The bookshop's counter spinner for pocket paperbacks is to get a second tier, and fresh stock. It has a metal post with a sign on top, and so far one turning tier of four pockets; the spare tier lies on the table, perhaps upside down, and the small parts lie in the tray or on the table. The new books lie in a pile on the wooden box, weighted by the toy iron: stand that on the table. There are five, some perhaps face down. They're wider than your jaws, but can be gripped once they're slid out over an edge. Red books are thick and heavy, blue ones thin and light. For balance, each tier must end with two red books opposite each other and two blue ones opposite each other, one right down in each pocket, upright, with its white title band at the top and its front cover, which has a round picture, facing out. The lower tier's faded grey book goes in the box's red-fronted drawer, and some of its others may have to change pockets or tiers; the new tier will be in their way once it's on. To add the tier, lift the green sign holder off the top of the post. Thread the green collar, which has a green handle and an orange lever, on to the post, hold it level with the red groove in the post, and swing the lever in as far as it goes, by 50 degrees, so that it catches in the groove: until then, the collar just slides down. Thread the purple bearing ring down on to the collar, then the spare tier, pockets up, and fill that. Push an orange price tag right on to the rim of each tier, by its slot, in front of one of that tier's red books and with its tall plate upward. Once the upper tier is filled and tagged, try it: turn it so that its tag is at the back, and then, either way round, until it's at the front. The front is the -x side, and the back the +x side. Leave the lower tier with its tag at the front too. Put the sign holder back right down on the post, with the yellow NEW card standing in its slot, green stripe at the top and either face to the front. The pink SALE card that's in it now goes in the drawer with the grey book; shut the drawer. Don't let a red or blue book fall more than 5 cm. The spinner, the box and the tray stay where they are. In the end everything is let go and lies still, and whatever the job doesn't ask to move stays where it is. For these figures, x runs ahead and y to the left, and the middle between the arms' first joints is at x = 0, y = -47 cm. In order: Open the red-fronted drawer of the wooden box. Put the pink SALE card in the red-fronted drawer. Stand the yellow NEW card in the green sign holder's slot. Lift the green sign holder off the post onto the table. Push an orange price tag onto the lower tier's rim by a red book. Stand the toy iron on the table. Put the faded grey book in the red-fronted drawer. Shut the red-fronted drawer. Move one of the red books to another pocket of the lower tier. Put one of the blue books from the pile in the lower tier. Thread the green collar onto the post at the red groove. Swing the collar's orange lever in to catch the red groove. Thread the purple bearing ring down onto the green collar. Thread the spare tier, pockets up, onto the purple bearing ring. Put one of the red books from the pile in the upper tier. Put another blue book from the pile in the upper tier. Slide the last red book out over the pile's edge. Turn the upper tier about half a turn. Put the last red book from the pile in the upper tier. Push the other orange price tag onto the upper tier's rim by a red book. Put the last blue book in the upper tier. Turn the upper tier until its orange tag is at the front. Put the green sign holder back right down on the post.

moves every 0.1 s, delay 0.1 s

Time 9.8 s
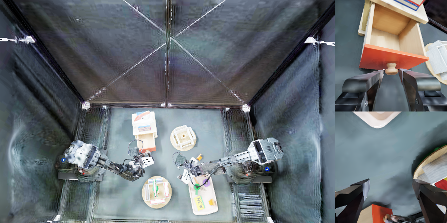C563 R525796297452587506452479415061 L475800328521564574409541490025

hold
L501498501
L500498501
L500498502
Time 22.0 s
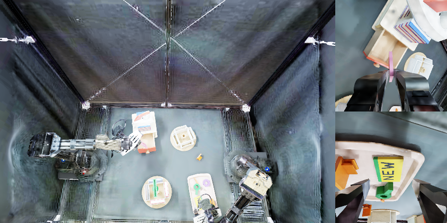C563 R554806252483583554404500471061 L467766334528589536434545440005

L505530515509498503495
L506530513505501503495
L507533516503502503495
L508536519502502503495
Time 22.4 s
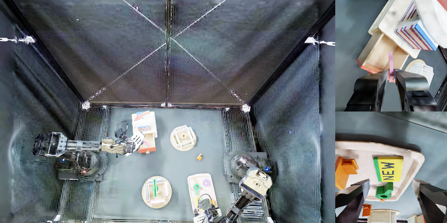C563 R554806252483583554404500471061 L469776338527586543436549441005

L506534519502501503495
L504529516502500503495
L503525513502501503495
L503521511501501503495
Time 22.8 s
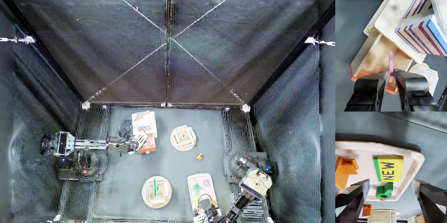C563 R554806252483583554404500471061 L472785342527586543436550441005

L501519510501501503495
L500517509501501503495
L499515508501501504495
L500514508502500503495
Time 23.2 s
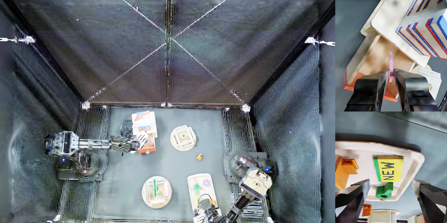C563 R554806252483583554404500471061 L473789344527586543436549441005

L500514508502500503495
L500514508501501503495
L499512507501501503495
L498510506501501503495
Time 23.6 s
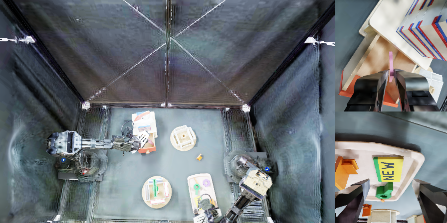C563 R554806252483583554404500471061 L474792346527586543436550441005

L498508504501501503495
L497508504501501504495
L497507504502501503495
L497506504502501503495
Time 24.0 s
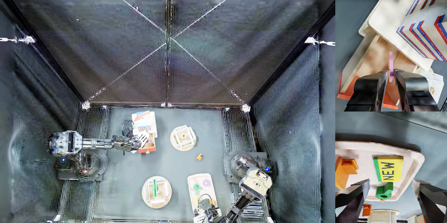C563 R554806252483583554404500471061 L474793346527586543436549441005

L498505503
L498504502
L498502501
hold
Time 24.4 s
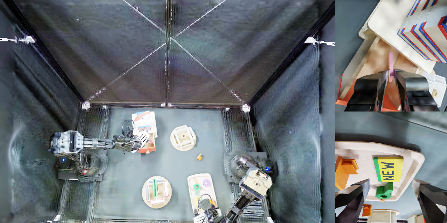C563 R554806252483583554404500471061 L473794347525586544435549442005

hold
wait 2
L500500500499500500514
L500500500500500500514
L500500500500500500511
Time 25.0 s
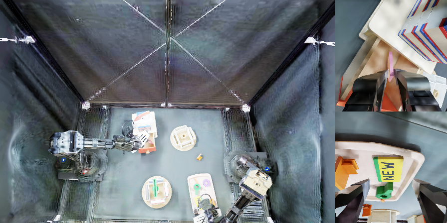C563 R554806252483583554404500471061 L473794347525586544434549442012

hold
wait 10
R502504501
R503508501500499500500
R504509502
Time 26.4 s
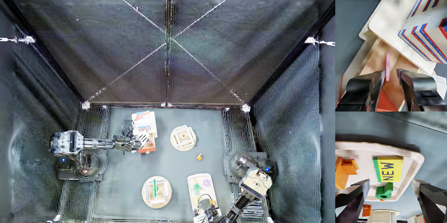C563 R554806251483583553404499471061 L473794347525586544434549442018

R504510502
R503511502
R503513503
R504514503
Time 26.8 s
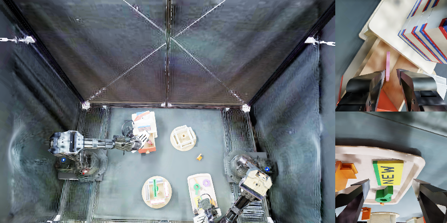C563 R555808251483583552404499470061 L473794347525586544434549442018

R504511503
R504508502
R503506502
R503505502
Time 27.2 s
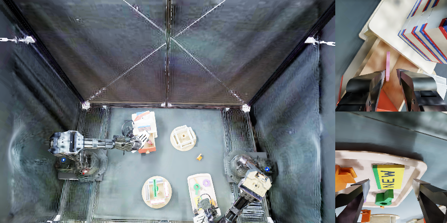C563 R555810251483583553404499470061 L473794347525586544434549442018

R503505502
R503505502
R503504502
R501502501
hold
R500503501
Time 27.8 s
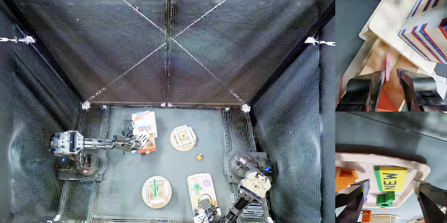C563 R555811252483583553405500470061 L473794347525586544434549442018

R500505501
R500506501
R500507500
R500507501
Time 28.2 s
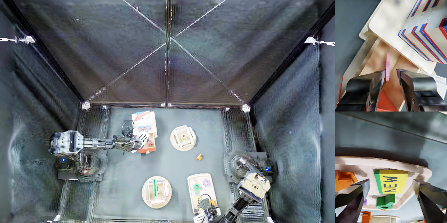C563 R555813252483583554405500470061 L473794347525586544434549442018

R500507501
R500500500
R500500500
R500500500
R501499500
R501499500
R500497499
R501497499
R500497500
R499497499
R500497499500500500460
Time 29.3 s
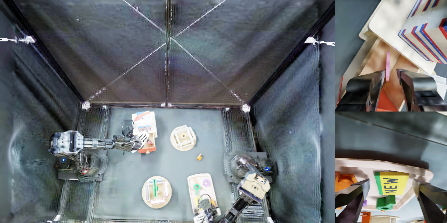C563 R556813252483582554405500470061 L473794347525586544434549442018

R500497499500500500460
R499497499499500500460
R499497498499500500460
R499498498499500500460
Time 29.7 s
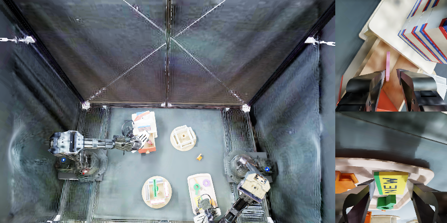C563 R556813252483582554405500470045 L473794347525586544434549442018

R499498499499500501460
R499498498
R499498499
R499499499
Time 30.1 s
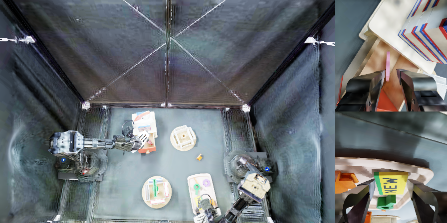C563 R556812252483582554405500470045 L473794347525586544434549442018

hold
hold
R500489500 L498489495
R500479500 L495479490
R498467503505498498490 L494467486
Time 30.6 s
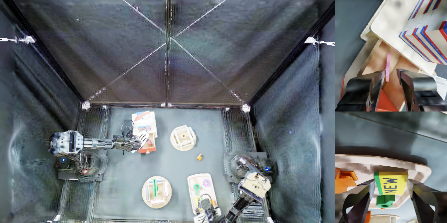C563 R555810252482583554405499470045 L472793347523587544434548442018

R496461506510496496490 L496461484
R488458516514493495490 L500455489498499498500
R482457524517492494490 L503451494496497497500
R475460531519492495490 L505453497490493496500
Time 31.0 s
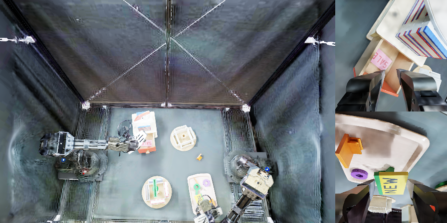C563 R554797255482576562408509463045 L469781342523587543434546441018

R471463537519493495490 L507455498486490495500
R472469536518493496490 L507461498485489495509
R473473534516494496490 L509464497486489495509
R477479528513495497490 L509469496488491496505
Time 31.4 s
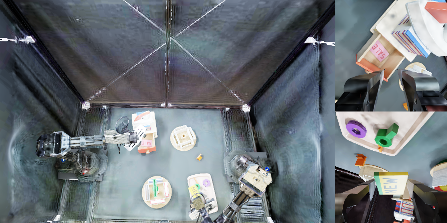C563 R545786267480562576413525457045 L471769341521593531443538427024

R477480528513495497490 L510471496489492496500
R476481529513494497490 L511472495488492497500
R478483529513495498490 L511474496489492497500
R478484531513495497490 L512474496489492497500
